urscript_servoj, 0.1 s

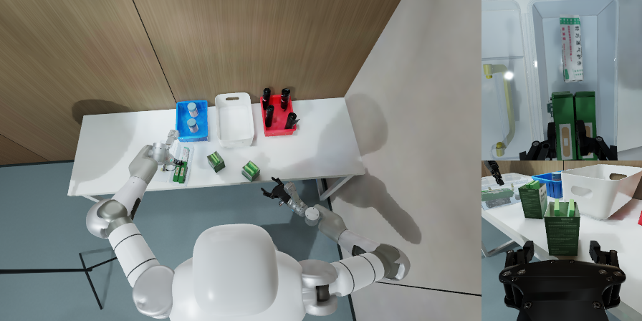R joints 26 64 -72 -95 53 -24 3, 432 -164 92, 71 66 -26, 68 -73 0, 71. L joints -84 35 103 -54 -112 57 13, 574 301 82, 21 -4 -98, -16 -99 0, 23. Camera 64 -21 1286, 39 -1 -92, -5 -100 -1
servoj([0.4488, 1.1191, -1.2520, -1.6549, 0.9295, -0.4268, 0.0526]) # right
rq_move(1) # right
servoj([-1.4586, 0.6131, 1.8008, -0.9367, -1.9501, 0.9897, 0.2356]) # left
rq_move(173) # left

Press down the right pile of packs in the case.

rq_move(0) # right
servoj([-1.4486, 0.6854, 1.8003, -1.0459, -1.9687, 0.9665, 0.2764]) # left
rq_move(235) # left
